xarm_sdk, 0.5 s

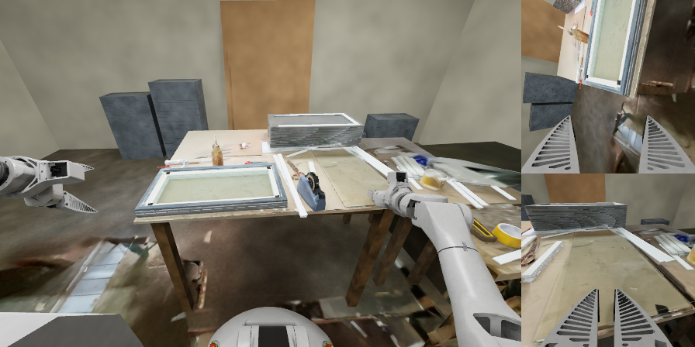R 479 -426 58, 88 -9 -47, -10 -100 0, 25. L 269 537 221, 74 7 -67, -64 -23 -73, 119. Base. Camera -234 28 573, 86 1 -51, 1 -100 -1
right.set_servo_cartesian([479.0, -425.6, 58.1, 179.5, -62.0, -5.2])
right.set_gripper_position(181)
left.set_servo_cartesian([269.0, 537.1, 221.4, -132.5, -7.2, -78.1])
left.set_gripper_position(840)
base.move(0.0, 0.0, 0.0)

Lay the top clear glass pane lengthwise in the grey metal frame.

right.set_servo_cartesian([479.0, -425.7, 58.2, 179.4, -62.0, -5.1])
right.set_gripper_position(183)
left.set_servo_cartesian([269.1, 537.3, 221.7, -132.5, -7.3, -78.1])
base.move(25.0, -0.4, 0.2)
